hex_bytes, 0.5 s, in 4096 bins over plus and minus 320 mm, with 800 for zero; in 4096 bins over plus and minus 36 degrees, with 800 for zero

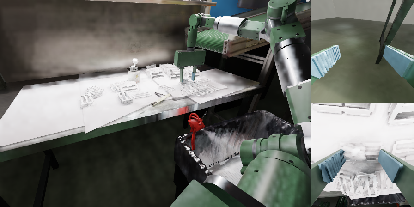R 179 295 777, 0 100 0, 96 0 28, 64. L -561 633 -43, -65 35 68, 72 -3 70, 86. Base. Head -44 30. Camera 329, 0 50 86, 100 0 0

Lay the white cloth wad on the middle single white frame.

7F48017527EB7E5823411800800800800800800000800800800800800
